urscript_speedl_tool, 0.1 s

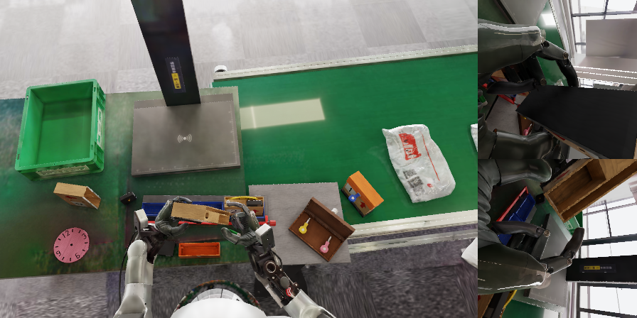R -39 1022 286, -94 -33 7, 14 -21 97, 61, tips 22 104 123, 22 176 123, 2 108 56, -15 114 66, -36 110 60. L -167 1015 301, 88 -43 -22, -14 22 -97, 52, tips 21 -105 128, 23 -169 128, 2 -109 60, -15 -115 69, -37 -114 64. Camera 1300, -1 90 43, 100 1 0

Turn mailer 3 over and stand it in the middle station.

speedl(in_tool([-0.009, -0.001, 0.015, 0.00, 0.00, 0.00]), a=5) # right
rq_move(70) # right
set_thumb([0.000, 0.000, 0.000]) # right
set_index([0.000, 0.000, 0.000]) # right
set_middle([0.000, 0.000, 0.000]) # right
set_ring([0.000, 0.000, 0.000]) # right
set_little([0.000, 0.000, 0.000]) # right
speedl(in_tool([0.000, 0.000, 0.000, 0.00, 0.00, 0.00]), a=5) # left
rq_move(241) # left
set_thumb([0.000, 0.000, 0.000]) # left
set_index([0.000, 0.000, 0.000]) # left
set_middle([0.000, 0.000, 0.000]) # left
set_ring([0.000, 0.000, 0.000]) # left
set_little([0.000, 0.000, 0.000]) # left
